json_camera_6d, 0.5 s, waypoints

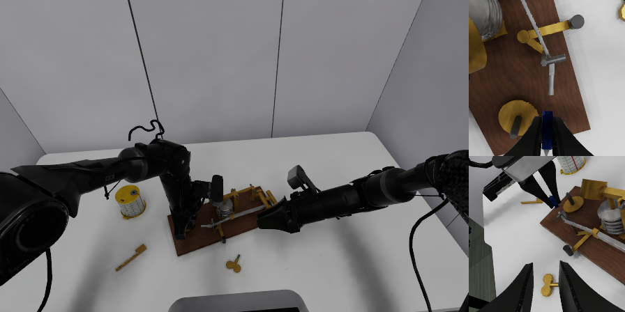R 64 140 593, -90 31 31, 25 -21 95, 19. L -109 162 655, 6 73 68, 3 68 -74, 7. Camera 635, -1 -73 -69
{"right": {"position": [0.064, 0.140, 0.593], "rotation": [-0.354, -0.929, -0.107, 0.254, -0.206, 0.945], "gripper": 0.019}, "left": {"position": [-0.109, 0.162, 0.655], "rotation": [0.998, -0.063, -0.022, 0.026, 0.677, -0.735], "gripper": 0.007}}

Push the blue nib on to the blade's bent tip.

{"right": {"position": [0.064, 0.140, 0.593], "rotation": [-0.355, -0.929, -0.105, 0.255, -0.204, 0.945], "gripper": 0.018}, "left": {"position": [-0.104, 0.166, 0.657], "rotation": [0.996, -0.078, -0.045, 0.020, 0.680, -0.733], "gripper": 0.000}}
